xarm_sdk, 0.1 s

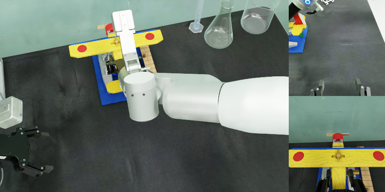R 656 -8 99, 83 2 -56, 2 -100 -1, 40. L 438 202 114, 2 -72 -69, -100 -2 0, 70. Camera 98 64 821, 51 -12 -85, -23 -97 0
right.set_servo_cartesian([656.0, -8.3, 98.7, -178.7, -56.0, 0.0])
right.set_gripper_position(486)
left.set_servo_cartesian([438.1, 201.9, 113.9, -179.6, -46.0, -89.2])
left.set_gripper_position(842)

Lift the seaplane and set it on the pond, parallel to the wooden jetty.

right.set_servo_cartesian([653.2, -8.8, 118.1, -178.6, -56.0, 0.0])
right.set_gripper_position(485)
left.set_servo_cartesian([437.9, 201.9, 113.8, -179.6, -45.9, -89.1])
left.set_gripper_position(848)
